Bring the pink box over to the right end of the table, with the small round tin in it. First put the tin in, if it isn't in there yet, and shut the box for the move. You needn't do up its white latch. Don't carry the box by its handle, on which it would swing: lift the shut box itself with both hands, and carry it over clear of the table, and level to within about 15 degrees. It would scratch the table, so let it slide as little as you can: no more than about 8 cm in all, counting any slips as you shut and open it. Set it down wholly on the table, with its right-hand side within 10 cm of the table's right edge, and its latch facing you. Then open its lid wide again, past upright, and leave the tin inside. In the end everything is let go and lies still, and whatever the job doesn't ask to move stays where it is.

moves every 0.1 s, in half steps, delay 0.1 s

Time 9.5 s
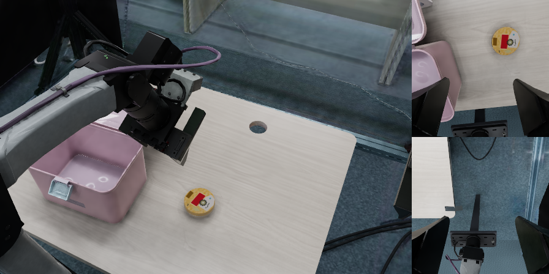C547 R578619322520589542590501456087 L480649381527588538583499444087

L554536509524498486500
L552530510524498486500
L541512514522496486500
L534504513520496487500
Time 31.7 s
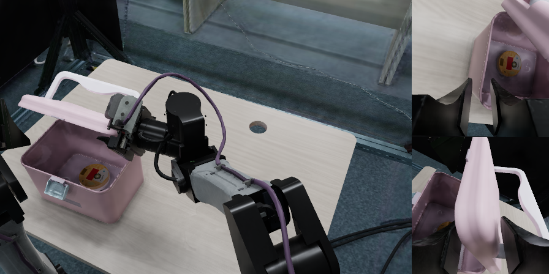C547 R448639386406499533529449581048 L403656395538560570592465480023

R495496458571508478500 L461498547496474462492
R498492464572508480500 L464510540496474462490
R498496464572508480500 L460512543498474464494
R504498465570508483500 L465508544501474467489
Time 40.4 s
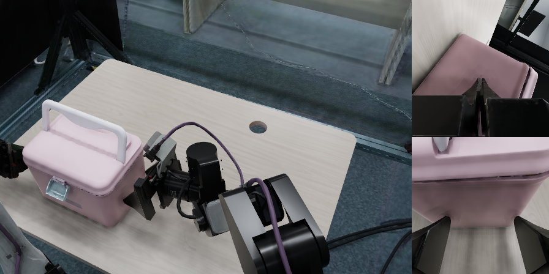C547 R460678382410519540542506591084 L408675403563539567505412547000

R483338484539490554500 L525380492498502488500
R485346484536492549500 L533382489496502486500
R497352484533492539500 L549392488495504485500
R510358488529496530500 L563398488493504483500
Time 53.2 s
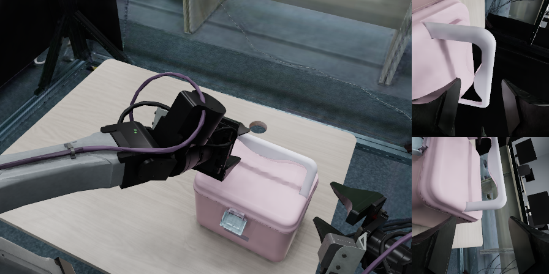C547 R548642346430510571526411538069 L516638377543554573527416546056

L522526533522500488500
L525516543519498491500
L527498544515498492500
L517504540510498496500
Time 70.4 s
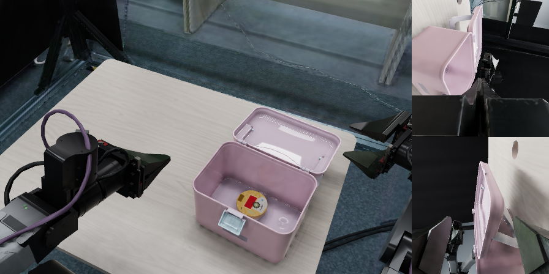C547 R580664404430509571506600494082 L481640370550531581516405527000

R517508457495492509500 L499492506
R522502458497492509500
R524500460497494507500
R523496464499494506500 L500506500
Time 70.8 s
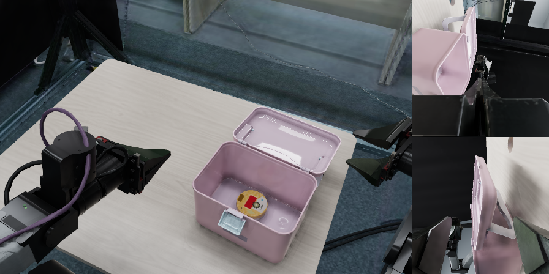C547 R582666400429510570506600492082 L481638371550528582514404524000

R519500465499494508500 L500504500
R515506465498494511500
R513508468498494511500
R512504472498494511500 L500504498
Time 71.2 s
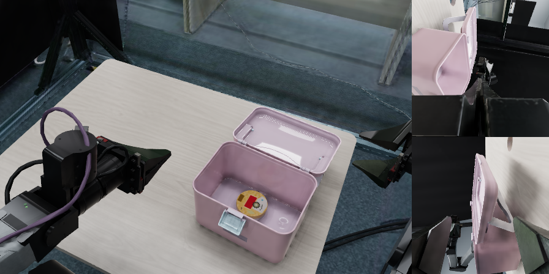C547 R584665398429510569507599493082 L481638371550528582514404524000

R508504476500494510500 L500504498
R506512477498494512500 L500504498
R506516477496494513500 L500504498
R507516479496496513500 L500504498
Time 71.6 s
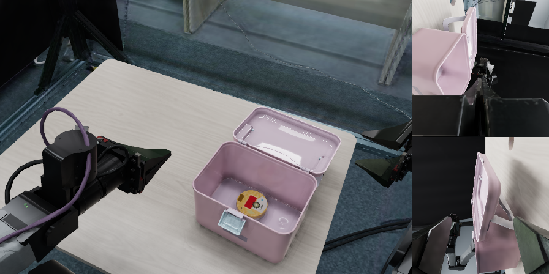C547 R584663397428510569508599494082 L481638371550528582514404524000

R507516483496496511500 L500504498
R504520489495498509500 L500504498
R499522494495498507500 L498504498
R496520499497498505500 L500504498
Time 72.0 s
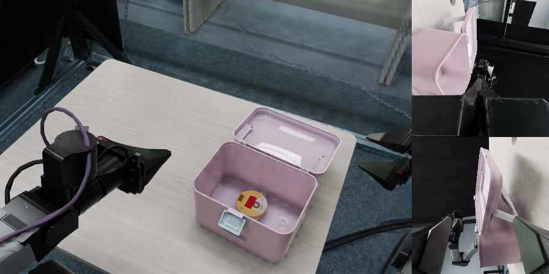C547 R586663394427508568505600493082 L481638371550528582514404524000

R496512501 L500504498
R498506500 L498504498
hold
hold
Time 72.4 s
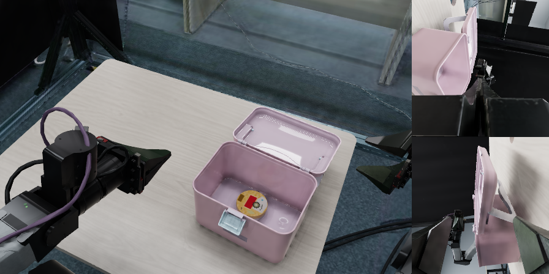C547 R585665394427507568503600492082 L481638371550528582514404525000

hold
hold
hold
hold
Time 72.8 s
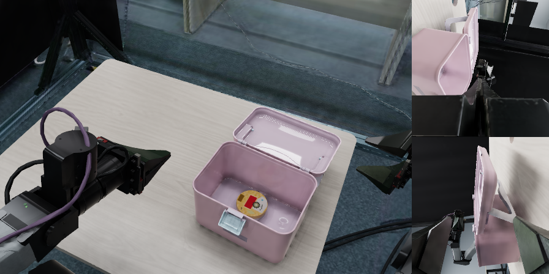C547 R585665394427507568503600492082 L481638371550529582515404525000

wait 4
L500500500500500500540
L502500500500500500540
L502500500500500500540
L502500500500500500540
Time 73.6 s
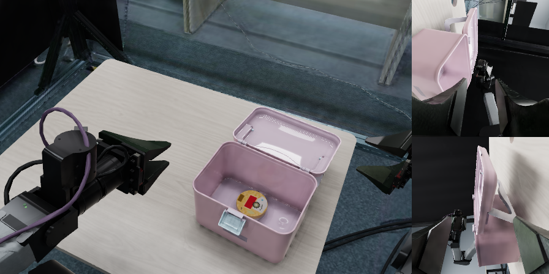C547 R585665394427507568503600492082 L481638371550529582515404525041

L502500500500500500536
L502500500500500500519
hold
hold
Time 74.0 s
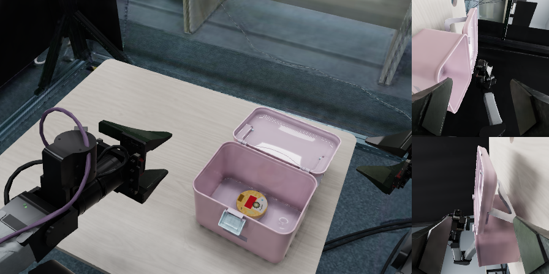C547 R585665394427507568503600492082 L481638371550529582515404525079

hold
hold
hold
hold
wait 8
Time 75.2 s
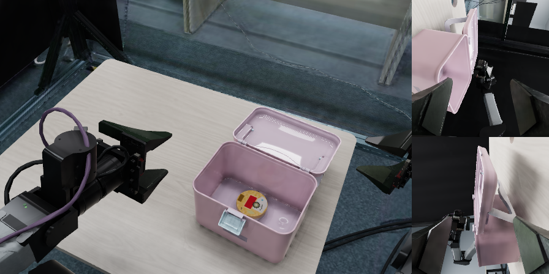C547 R585665394427507568503600492082 L481638371549529582515404525079

hold
hold
hold
hold
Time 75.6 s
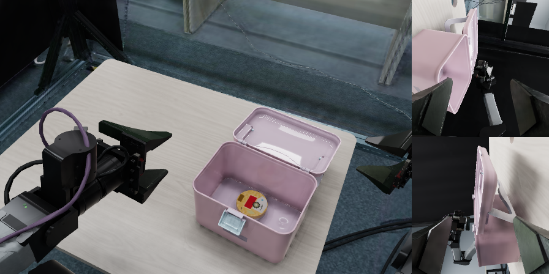C547 R585665394427507568503600492082 L481638371549529582515404525079

done
